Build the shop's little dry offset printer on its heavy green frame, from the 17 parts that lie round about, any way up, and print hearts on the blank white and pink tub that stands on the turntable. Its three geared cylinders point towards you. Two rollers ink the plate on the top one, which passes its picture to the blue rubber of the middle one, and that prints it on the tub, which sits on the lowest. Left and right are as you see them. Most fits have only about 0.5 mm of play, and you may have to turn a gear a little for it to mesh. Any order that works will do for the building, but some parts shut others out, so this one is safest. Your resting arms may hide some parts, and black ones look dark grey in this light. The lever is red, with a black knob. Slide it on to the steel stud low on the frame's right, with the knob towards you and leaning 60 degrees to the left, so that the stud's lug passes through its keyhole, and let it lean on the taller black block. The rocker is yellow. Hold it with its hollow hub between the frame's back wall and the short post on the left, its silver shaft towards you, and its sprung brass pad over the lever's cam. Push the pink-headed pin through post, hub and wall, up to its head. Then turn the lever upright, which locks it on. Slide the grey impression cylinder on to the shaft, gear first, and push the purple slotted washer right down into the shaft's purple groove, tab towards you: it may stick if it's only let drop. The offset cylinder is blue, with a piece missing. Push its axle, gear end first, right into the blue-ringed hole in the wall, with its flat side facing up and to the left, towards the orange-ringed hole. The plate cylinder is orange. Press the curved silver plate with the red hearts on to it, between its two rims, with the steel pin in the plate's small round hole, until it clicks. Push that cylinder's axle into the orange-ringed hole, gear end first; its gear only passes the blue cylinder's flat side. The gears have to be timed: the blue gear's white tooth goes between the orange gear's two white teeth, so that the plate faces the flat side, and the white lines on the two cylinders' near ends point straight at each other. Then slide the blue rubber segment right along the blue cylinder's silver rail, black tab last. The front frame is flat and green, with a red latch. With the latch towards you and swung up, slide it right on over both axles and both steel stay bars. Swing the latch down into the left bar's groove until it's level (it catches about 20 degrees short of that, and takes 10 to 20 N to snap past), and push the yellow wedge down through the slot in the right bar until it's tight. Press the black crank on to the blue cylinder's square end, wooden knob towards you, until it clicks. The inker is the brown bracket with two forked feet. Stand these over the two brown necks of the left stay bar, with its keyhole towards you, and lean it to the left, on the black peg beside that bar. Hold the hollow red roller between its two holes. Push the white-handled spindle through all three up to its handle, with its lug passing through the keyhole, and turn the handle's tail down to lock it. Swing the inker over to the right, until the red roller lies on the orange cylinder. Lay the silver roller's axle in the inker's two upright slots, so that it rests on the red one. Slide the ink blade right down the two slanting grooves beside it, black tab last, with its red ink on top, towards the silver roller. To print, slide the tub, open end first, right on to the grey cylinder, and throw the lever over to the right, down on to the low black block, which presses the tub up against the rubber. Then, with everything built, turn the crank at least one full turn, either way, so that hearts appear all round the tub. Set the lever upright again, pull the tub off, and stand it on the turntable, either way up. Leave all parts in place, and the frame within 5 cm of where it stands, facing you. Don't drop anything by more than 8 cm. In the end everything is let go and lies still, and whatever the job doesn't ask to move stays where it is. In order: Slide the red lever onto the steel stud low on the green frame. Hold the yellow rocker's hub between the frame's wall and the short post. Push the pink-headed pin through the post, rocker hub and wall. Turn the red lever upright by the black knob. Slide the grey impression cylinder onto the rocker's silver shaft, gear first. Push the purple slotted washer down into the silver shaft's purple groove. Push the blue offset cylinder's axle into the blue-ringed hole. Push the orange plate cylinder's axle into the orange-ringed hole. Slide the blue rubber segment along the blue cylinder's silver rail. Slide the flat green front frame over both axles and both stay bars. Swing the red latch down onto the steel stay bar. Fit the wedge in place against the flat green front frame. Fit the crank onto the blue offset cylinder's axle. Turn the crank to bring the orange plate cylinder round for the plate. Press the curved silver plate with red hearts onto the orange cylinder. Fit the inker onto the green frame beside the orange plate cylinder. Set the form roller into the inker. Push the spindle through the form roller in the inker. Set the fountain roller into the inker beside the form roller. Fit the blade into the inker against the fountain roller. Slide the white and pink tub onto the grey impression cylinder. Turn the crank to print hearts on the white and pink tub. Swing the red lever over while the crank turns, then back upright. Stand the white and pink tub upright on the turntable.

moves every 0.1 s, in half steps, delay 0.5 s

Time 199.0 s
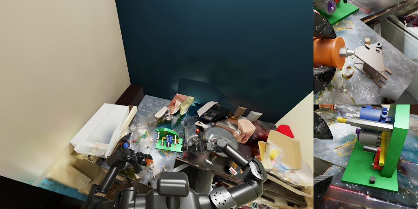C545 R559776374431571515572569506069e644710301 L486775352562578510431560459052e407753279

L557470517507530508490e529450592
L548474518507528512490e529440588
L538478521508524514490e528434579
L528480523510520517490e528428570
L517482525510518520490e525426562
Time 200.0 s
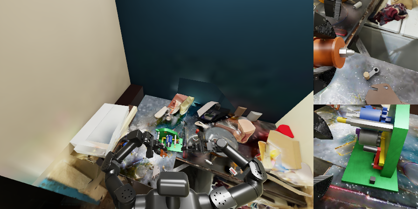C545 R559776374431571515572569506069e644710301 L516761364553584487416554503052e421732325

L484484528509502518490e515442517
L483484526508502514490e512450512
L486486523506502510490e510462508
L490488515504500507490e508472505
L495494508e505484504
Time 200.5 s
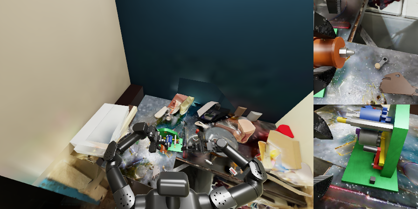C545 R559776374431571515572569506069e644710301 L514757371536593490408537513052e426715334

L498496504e504492502
hold
hold
hold
hold
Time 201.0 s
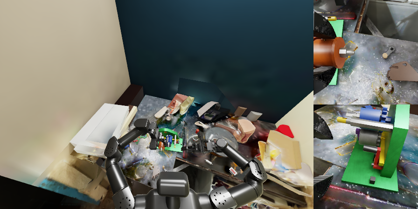C545 R559776374431571515572569506069e644710301 L511755376528596495405529515052e428706336

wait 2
L504500511
L505500525
L504500519
L503502517
L504504519
L504504523e521486508
L503504521e521484508
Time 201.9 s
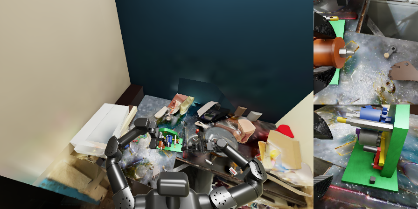C545 R559776374431571515572569506069e644710301 L512754378529596495406529516052e430705337

L502502520
L502502511
L504506507
L505508509
L507510508
